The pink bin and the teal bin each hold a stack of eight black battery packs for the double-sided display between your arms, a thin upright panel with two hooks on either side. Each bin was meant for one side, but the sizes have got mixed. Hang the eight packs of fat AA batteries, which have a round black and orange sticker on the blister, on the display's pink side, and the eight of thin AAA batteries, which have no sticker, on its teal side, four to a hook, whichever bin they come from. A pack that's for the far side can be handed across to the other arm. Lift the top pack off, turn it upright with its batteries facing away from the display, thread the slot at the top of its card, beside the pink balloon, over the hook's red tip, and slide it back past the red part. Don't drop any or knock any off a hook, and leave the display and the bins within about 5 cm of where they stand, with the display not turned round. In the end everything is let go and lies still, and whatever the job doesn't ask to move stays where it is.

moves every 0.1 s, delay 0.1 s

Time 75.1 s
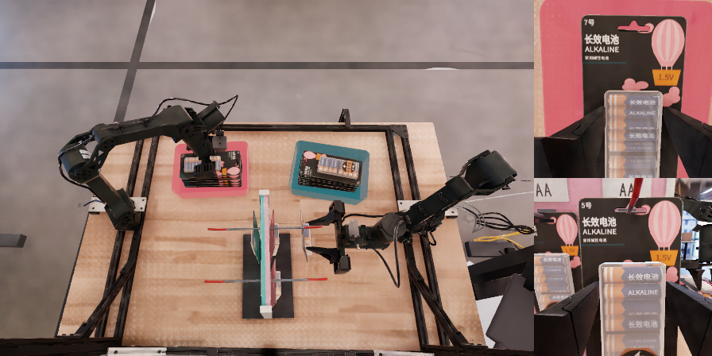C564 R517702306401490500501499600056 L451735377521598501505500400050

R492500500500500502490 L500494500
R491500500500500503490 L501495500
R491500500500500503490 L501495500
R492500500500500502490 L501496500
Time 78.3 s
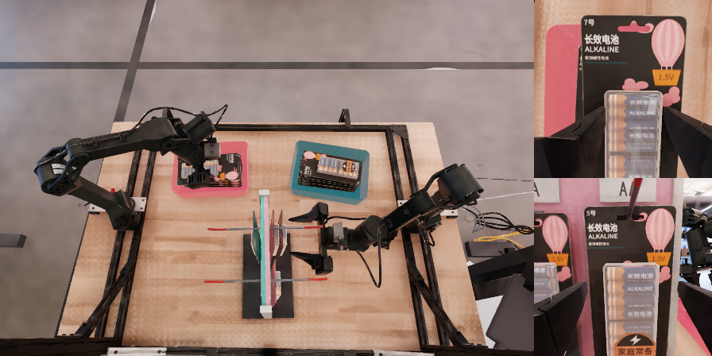C564 R508702306402478500500499600079 L451727368532594511504510401050

R510503504500500496500 L499496487503501496490
R509504507501500494500 L500496486503501495490
R508505510501501493500 L500496485503501496490
R507506510501501493500 L500496486503501496490
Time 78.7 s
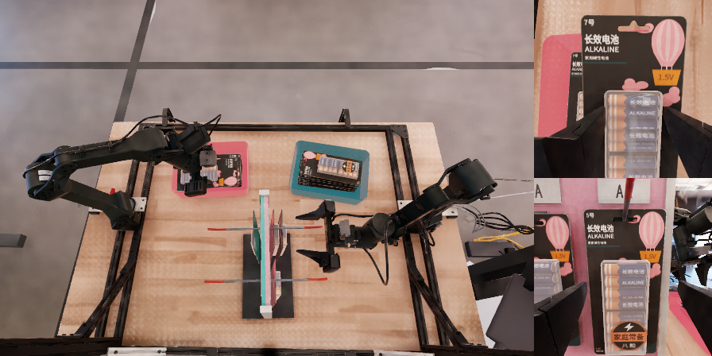C564 R512702308401483501501499600079 L451726363538592514503514401050

R506506510501500493500 L500496487503501495490
R505505511501501493500 L500496486503501495490
R505505510501501493500 L500496486503501495490
R505506510501501494500 L500497486503501495490
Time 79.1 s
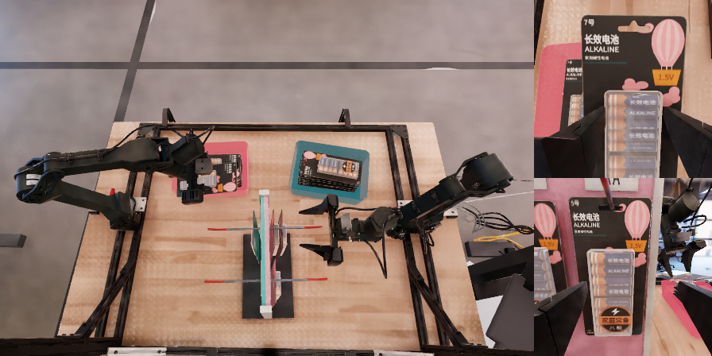C564 R515704312400493501501497600079 L451724357544588517503518402050

R505506511501501494500 L500497486503502495490
R505506510501501494500 L500497486502502495490
R505506511501501493500 L500496486502502495490
R504506511500501493500 L500496486502502495490
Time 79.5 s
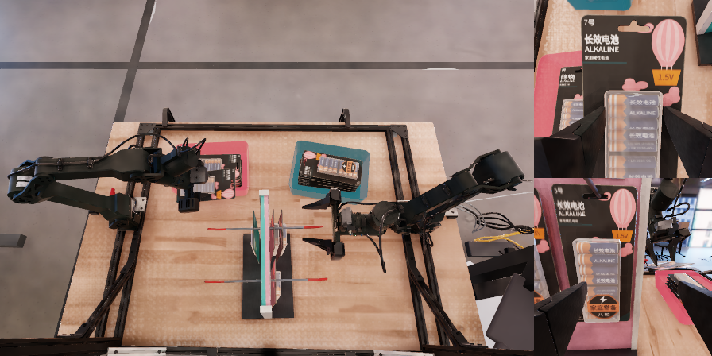C564 R517705315400500503503496600079 L451723352549585519502521402050

R504505511500501494500 L500497486502502495490
R504505511500501494500 L500497486502502494490
R504505511501501494500 L500496486502502494490
R504506510501501494500 L500497486502502494490
